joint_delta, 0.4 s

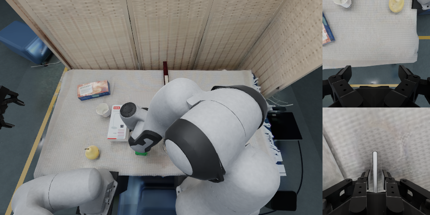R joints 13 21 29 -145 -33 161 43, 298 80 19, 0 0 -100, -28 -96 0, 23. L joints 16 -38 28 -144 18 109 77, 246 529 333, 0 0 -100, -100 -1 0, 85. Camera 79 -67 884, 40 2 -91, 7 -100 1

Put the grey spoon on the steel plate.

R491489511497511493491499
